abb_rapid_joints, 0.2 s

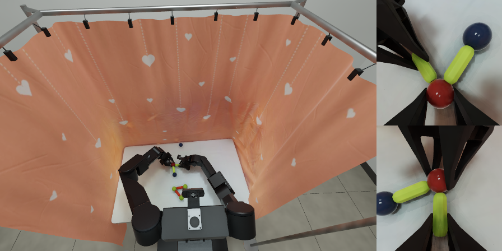R joints -34 2 32 -63 -25 51 52, 462 81 26, 10 69 -71, 98 -19 -5, 17. L joints 64 -29 -87 61 -34 -49 53, 476 141 26, -22 -60 -77, -65 68 -34, 33. Camera -117 26 1252, 63 -2 -78, -3 -100 -1
T_ROB_R: MoveAbsJ [-33.9,2.0,31.7,-62.9,-25.4,51.3,52.1], vmax, fine, tool0;
T_ROB_R: g_MoveTo 16.8;
T_ROB_L: MoveAbsJ [64.2,-29.0,-87.5,60.8,-34.0,-48.6,53.3], vmax, fine, tool0;
T_ROB_L: g_MoveTo 33.0;

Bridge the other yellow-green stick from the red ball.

T_ROB_R: MoveAbsJ [-33.8,1.9,31.6,-63.3,-25.4,51.1,52.1], vmax, fine, tool0;
T_ROB_R: g_MoveTo 2.8;
T_ROB_L: g_MoveTo 26.1;
